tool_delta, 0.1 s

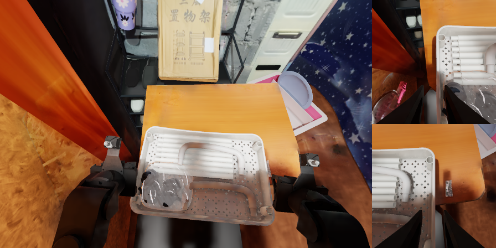R 257 455 95, 7 76 64, 100 -1 -8, 29. L -155 454 131, 5 77 64, 100 1 -9, 29. Base. Camera 649, 1 86 50, 100 -1 0

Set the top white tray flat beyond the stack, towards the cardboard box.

R500500500500500500499 L500500500500500500501 B509498500
